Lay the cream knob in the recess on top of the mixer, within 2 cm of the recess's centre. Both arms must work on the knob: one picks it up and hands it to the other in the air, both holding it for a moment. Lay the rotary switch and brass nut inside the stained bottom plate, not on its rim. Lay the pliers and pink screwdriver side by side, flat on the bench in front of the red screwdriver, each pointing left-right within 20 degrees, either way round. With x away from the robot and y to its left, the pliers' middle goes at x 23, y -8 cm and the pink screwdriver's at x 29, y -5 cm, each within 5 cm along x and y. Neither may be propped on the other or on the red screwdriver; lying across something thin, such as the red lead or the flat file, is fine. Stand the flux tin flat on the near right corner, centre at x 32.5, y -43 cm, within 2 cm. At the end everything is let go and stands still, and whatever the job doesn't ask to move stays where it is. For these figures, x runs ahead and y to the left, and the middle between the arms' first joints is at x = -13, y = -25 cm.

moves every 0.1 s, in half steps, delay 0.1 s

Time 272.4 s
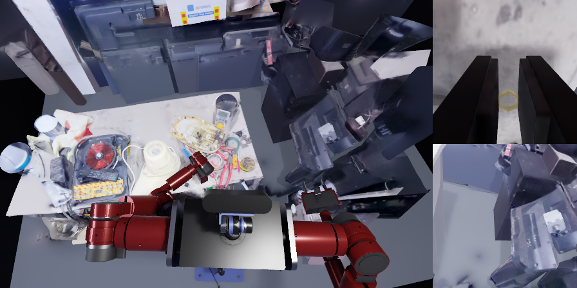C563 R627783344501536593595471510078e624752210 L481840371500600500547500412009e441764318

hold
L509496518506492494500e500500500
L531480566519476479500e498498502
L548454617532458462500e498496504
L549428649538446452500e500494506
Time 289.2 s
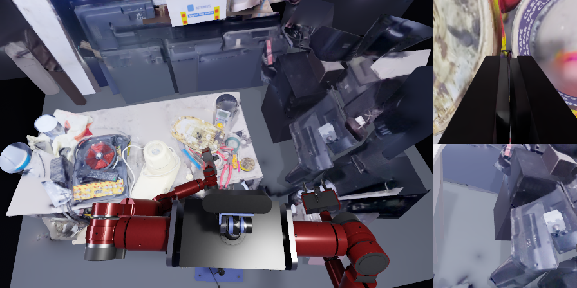C563 R627783344501536593595471510078e624752210 L497830399499577564531561427001e445766312

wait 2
L500492506498500498500
L499484514498502494500
L499484518498500492500
L497486516498500492500
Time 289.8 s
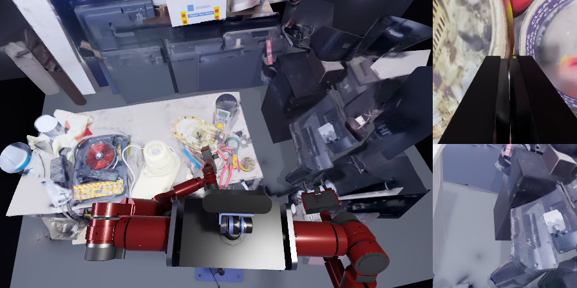C563 R627783344501536593595471510078e624752210 L497828401502577563532559426001e444766313

L499488516498500492500
L497494516496500492500
L497496516498500492500
L497498516498500494500
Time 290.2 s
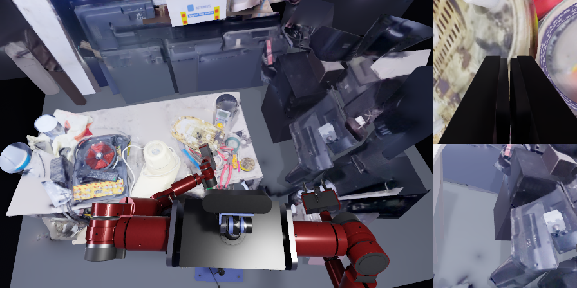C563 R627783344501536593595471510078e624752210 L496827404507578562536556425001e442766315

L497498516496500494500
L499496516498500494500
L499498514498500494500
L497500514498500494500
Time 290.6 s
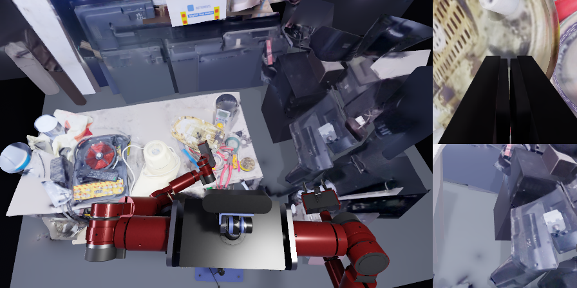C563 R627783344501536593595471510078e624752210 L496826408511579560538552424001e441765317

L497498514498500494500e485494515
L497498514498500494500e485494517
L495498516500500494500
L497500514498500494500
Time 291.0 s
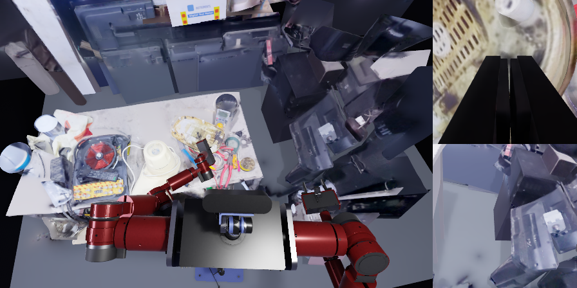C563 R627783344501536593595471510078e624752210 L496826410516579559541549423001e439764319

L497500512498500494500
L499498514498500494500
L499500512498500496500
L497498514498500496500
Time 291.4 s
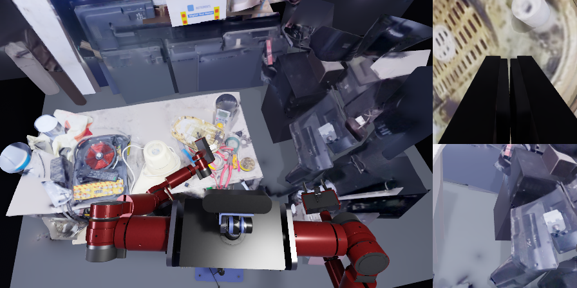C563 R627783344501536593595471510078e624752210 L496826413519579558543546422001e438763321

L497500512498500494500
L497498512498500494500
L497500512498500496500
L499500514498500496500
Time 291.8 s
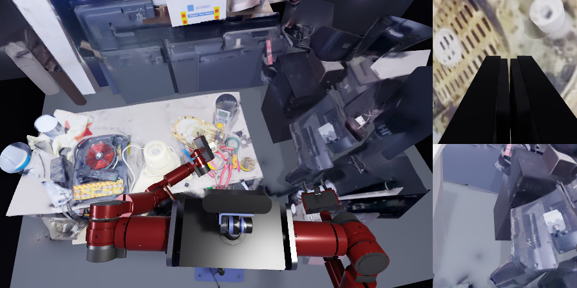C563 R627783344501536593595471510078e624752210 L496826415523579557545543422001e437761323

L499500512498500496500
L499498512500500496500
L499500512500500496500
L497500512498500496500
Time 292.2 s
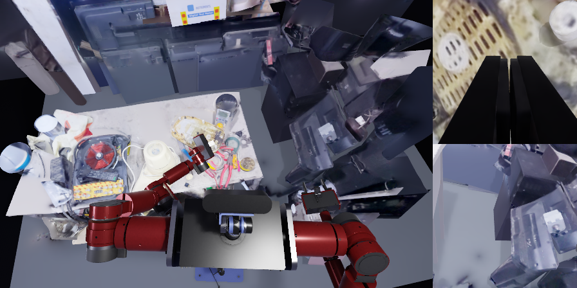C563 R627783344501536593595471510078e624752210 L496826418525579556546541421001e437760325

L498500510
L498502510
L499504510
L500504508
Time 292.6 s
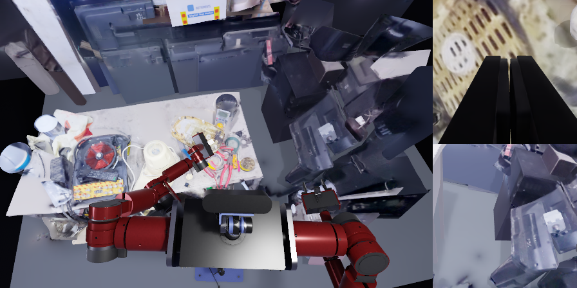C563 R627783344501536593595471510078e624752210 L495827420527579555546540421001e437758327

L500504508
L502504508
L502504504
L500506500
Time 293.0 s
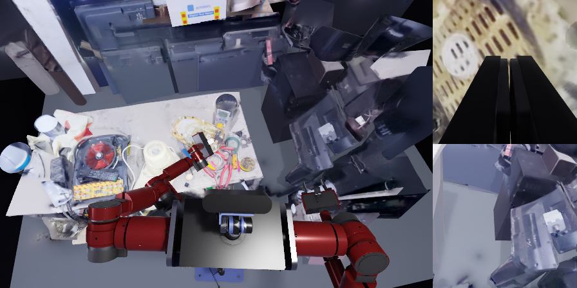C563 R627783344501536593595471510078e624752210 L495828422527579555547540421001e438756329

L500504500500500498514
L500500500500500498510
hold
hold
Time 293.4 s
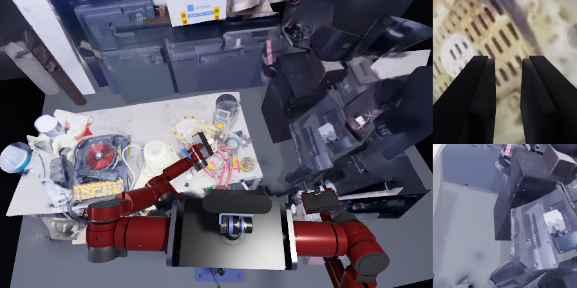C563 R627783344501536593595471510078e624752210 L495829422527579555547539421012e438756328

L500492494500500500510
L499480488500500500510
L499478486
L499480486
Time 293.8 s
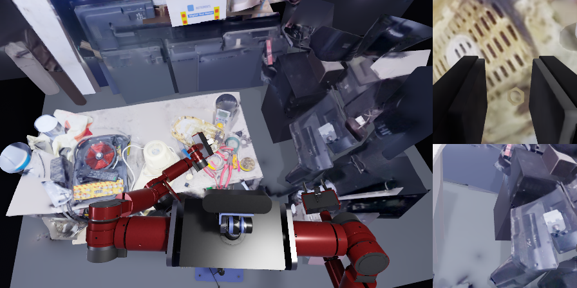C563 R627783344501536593595471510078e624752210 L495826420527579555547539421021e437758327

L499482482
L499486478
L497488476
L497486476
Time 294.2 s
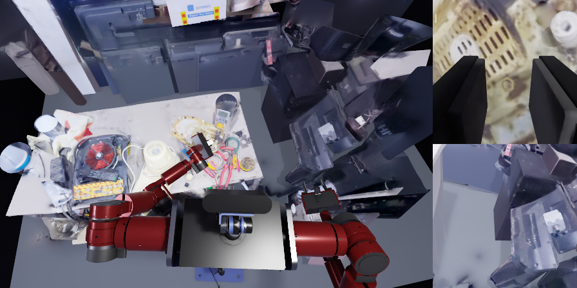C563 R627783344501536593595471510078e624752210 L495822416527579555547539421021e434762323

L499490482
L500488492500500500530
L500484498500500500530
L500490500500500500514
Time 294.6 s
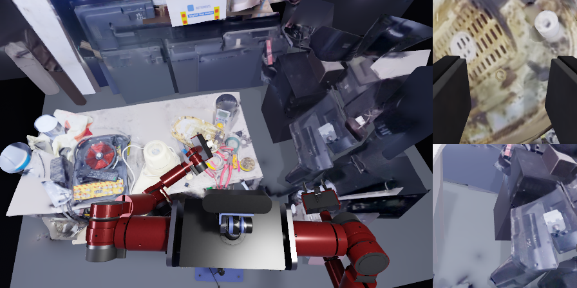C563 R627783344501536593595471510078e624752210 L494819413527579555547539421045e433765321

hold
hold
hold
L492506494496498502500e500500500
L473526475486492503500e498504494
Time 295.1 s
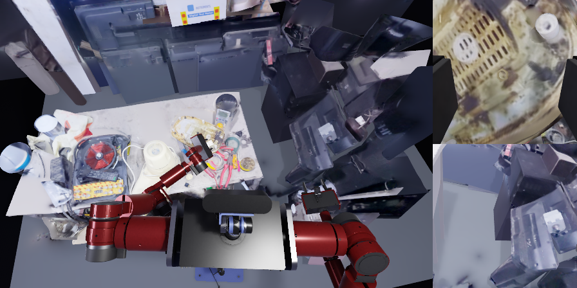C563 R627783344501536593595471510078e624752210 L494819413527579555547539421052e433765321

L450546451472484507500e499508488
L432560424461476510500e501512484
L427560404457474512500e501514478
L426556388453476514500e501514478
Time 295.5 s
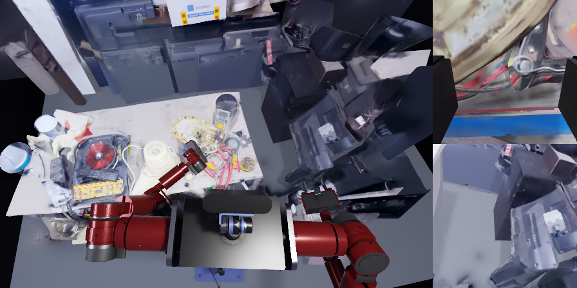C563 R627783344501536593595471510078e624752210 L481829400514592537556523421052e433767318

L434544385453478512500e501512478
L445532395457480510500e503510480
L460518416468486508500e503508486
L479508449482492505500e501506490
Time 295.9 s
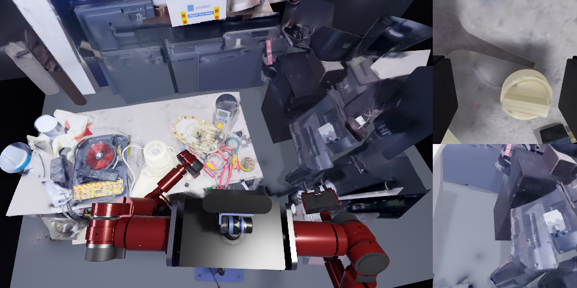C563 R627783344501536593595471510078e624752210 L467838376501600506567503426052e433769314

L493504482494498502500e500502496
hold
hold
hold
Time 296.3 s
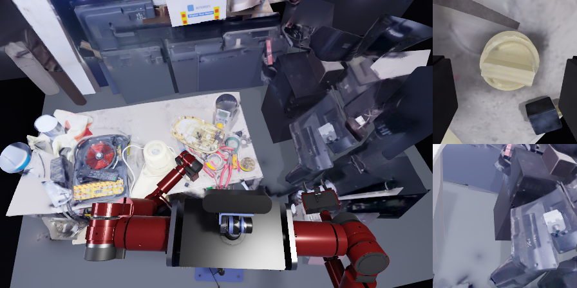C563 R627783344501536593595471510078e624752210 L465838372500600500569500427052e433770313

hold
L500512500
L502522500
L500524500
L500522500
L500518500
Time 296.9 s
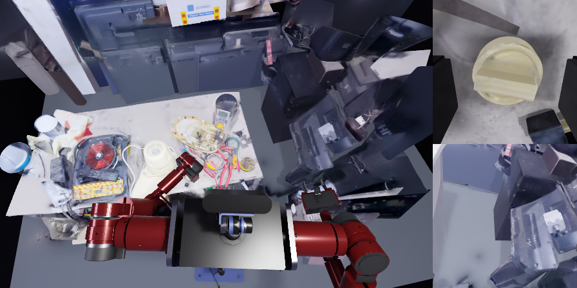C563 R627783344501536593595471510078e624752210 L466843372500600500568500427052e433770313

L500510500
L500508500
L500510502
L500506500500498500460
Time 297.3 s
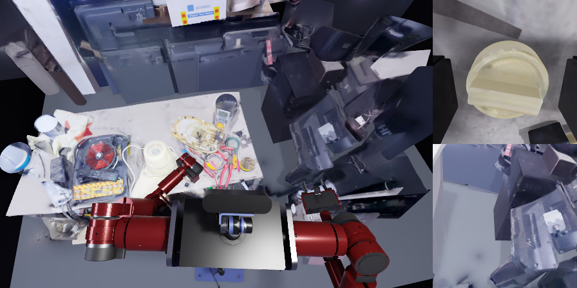C563 R627783344501536593595471510078e624752210 L466846372500600500568500427052e433770313

L500500500500498500460
L500500500500500500463
L500500500500500500463
L500500500500500500463
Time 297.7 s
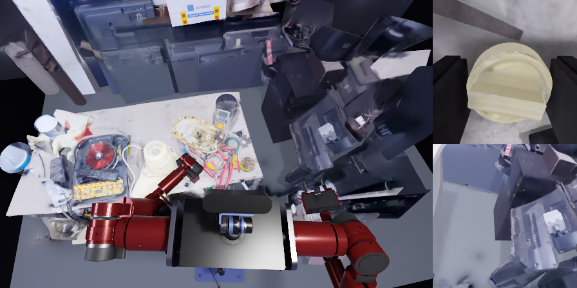C563 R627783344501536593595471510078e624752210 L466846372500600500569500428037e433769313

hold
L500488500
L500476500
L500474502
L500474502
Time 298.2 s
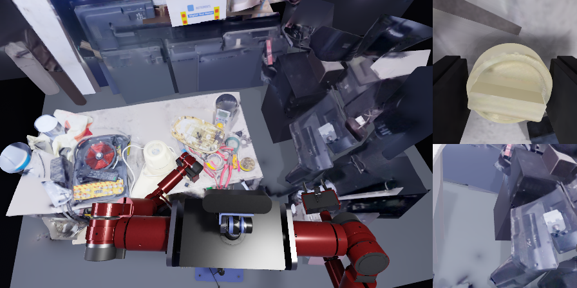C563 R627783344501536593595471510078e624752210 L466843372500600500569500428037e433770313

L502472500
L502484500
hold
hold
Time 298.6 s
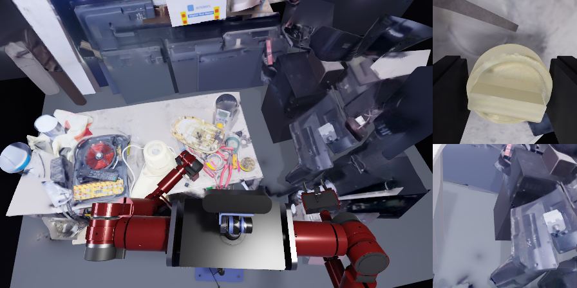C563 R627783344501536593595471510078e624752210 L466838372500600500569500428037e433769313

hold
L505478512498494496490e503492510
L522418539497480484490e512472537
L543346566496468470490e523448561
L556296573494466462490e532426576
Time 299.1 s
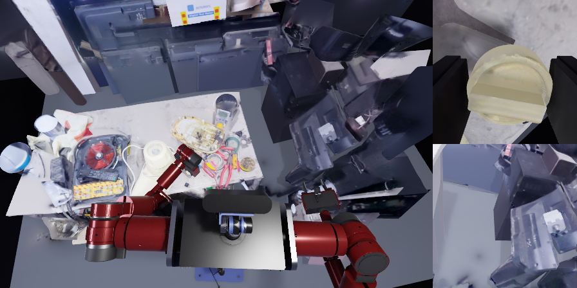C563 R627783344501536593595471510078e624752210 L469826376508600497576492436037e435765318

L561278561494474458490e534416574
L550304537496484464490e529424558
L531372520499492478490e518450533
L511450511502498490490e507482512
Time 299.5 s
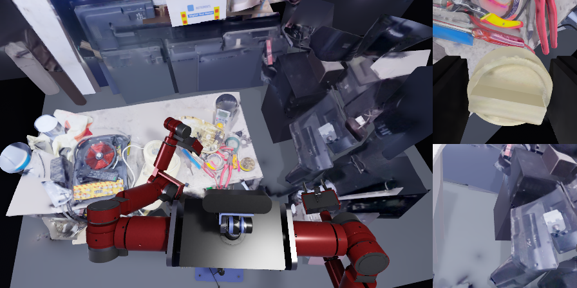C563 R627783344501536593595471510078e624752210 L480785386535594495580467450037e441751331

L502490502
hold
hold
hold
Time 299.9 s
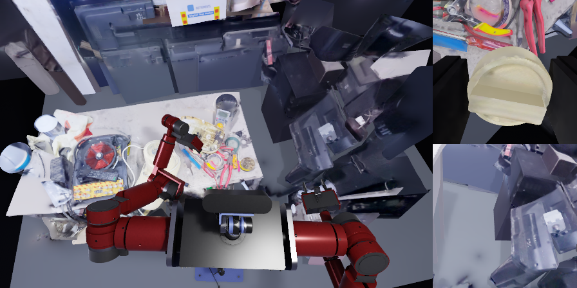C563 R627783344501536593595471510078e624752210 L480781386538593496580465450037e442748332

L510470508498498492490e503482512
L527410517497498478490e507452528
L531398518497498476490e506448530
L515448511501498488490e503472514
L502488504
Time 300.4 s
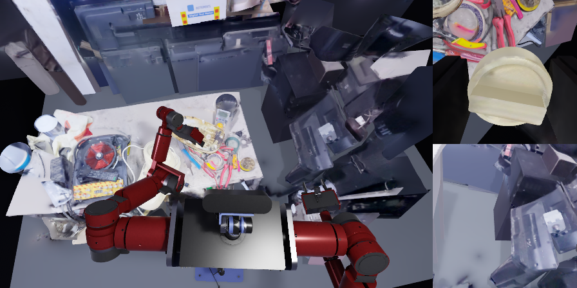C563 R627783344501536593595471510078e624752210 L485767389549587495575455452037e443742336

hold
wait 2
R494500504500500502500e500504504
R477502517502498506500e499516514
R454500534505494514500e499530528
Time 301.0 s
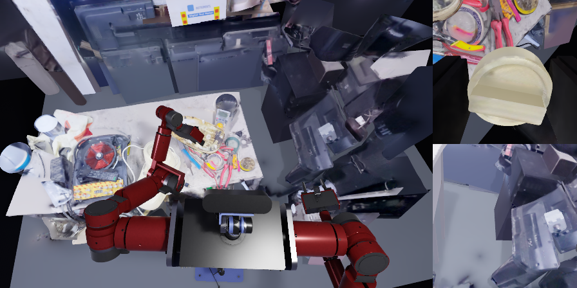C563 R625784344501536593596472510078e624753211 L485766389550587495575454452037e443741336

R429498549509490520500e496544542
R407492563511486525500e495554558
R386484572511482529500e494562574
R366474577511478529500e494562588
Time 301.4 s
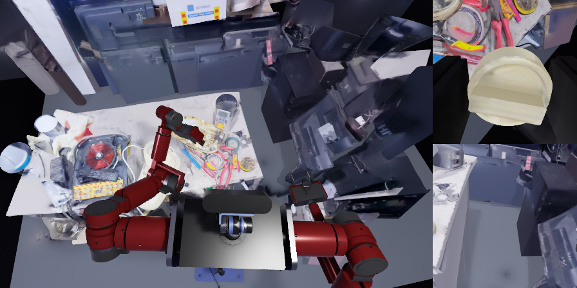C563 R608783356487530595598488518078e623762221 L485766389550587495575454452037e443741336

R348464580511472527500e493562604
R332452576513468525500e492556618
R322442567511464523500e492548628
R317438555509460516500e489536638
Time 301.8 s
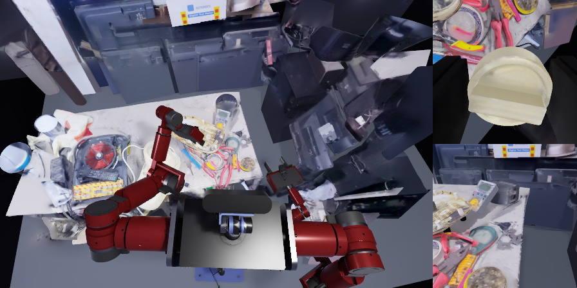C563 R573776371461518590592506539078e622774244 L485766389550587495575454452037e443741336

R320434541511458511500e489524642
R324440527512458503500e489508644
R337450516510460495500e489494644
R351460509509462488500e487480640
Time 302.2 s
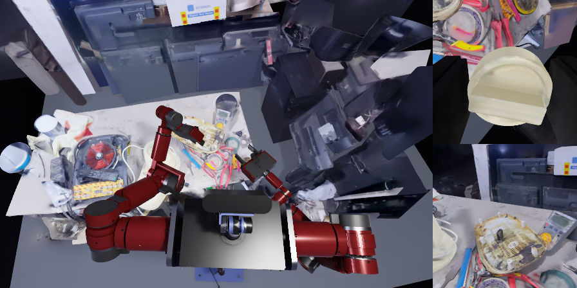C563 R534765379434510574575508566078e619778274 L485766389550587495575454452037e443741336

R370472503509466484500e487468632
R390482502511470481500e488458622
R412492506509476476500e489452610
R431498511509482476500e489448596
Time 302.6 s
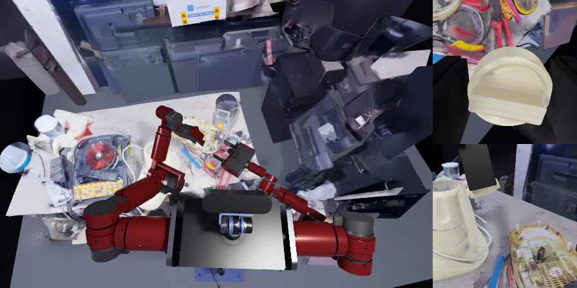C563 R507761379419517556556496582078e617772301 L485766389550587495575454452037e443741336

R451502514509486478500e490450580
R465506516509488480500e493452566
R477506517507492482500e494460550
R487502515507496486500e494470536
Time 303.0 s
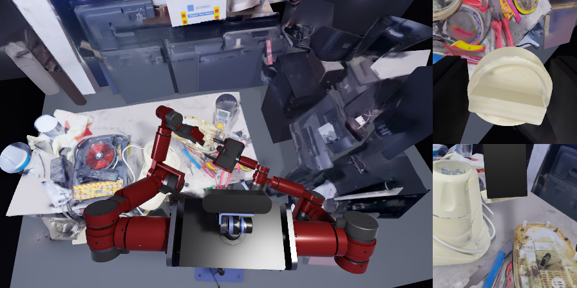C563 R497763382417527549546484587078e615762317 L485766389550587495575454452037e443741336

R492498508504498494500e497482520
R498500504e500494508
hold
hold
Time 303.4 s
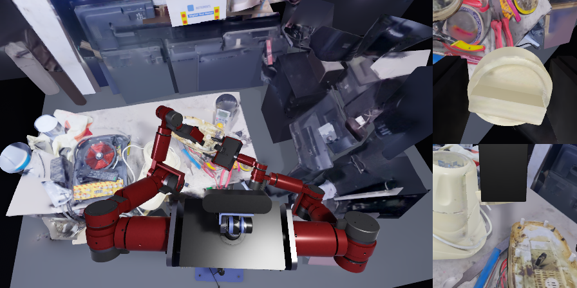C563 R496763383418530548544480587078e614758321 L485766389550587495575454452037e443741336

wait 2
R492504504e492498502
R473512517e472492507
R453518526e449484509
R444516529e439480509
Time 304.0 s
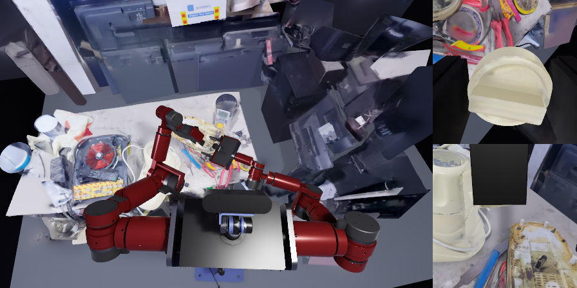C563 R492765386418530549544480587078e610757321 L485766389550587495575454452037e443741336

R451512526e444480505
R467506514e462486502
R486502503e484494501
hold
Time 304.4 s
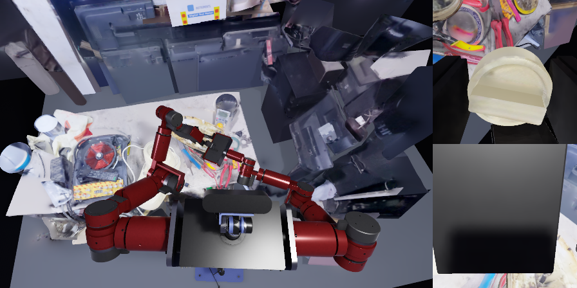C563 R484767391418530548544480587078e601754323 L485766389550587495575454452037e443741336

hold
hold
hold
R500498500500500500460
R500498500500500500460
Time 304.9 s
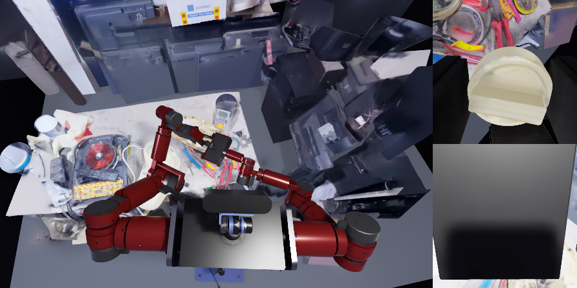C563 R483767390418530548544480587069e601753323 L485766389550587495575454452037e443741336

R500500500500500500460
R500500500500500500460e509486516
R502500502500500500462e509484516
R504502504500500498462
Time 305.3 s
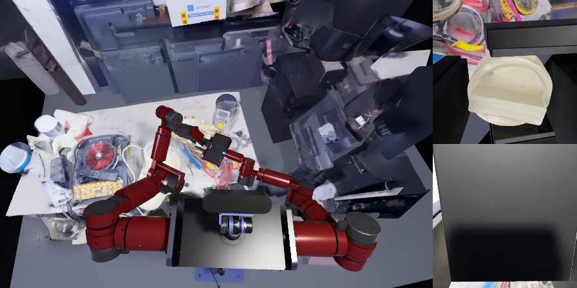C563 R483767390417530548544481588040e602752324 L485766389550587496575454452037e443741336

R500500502502500498462
hold
hold
hold
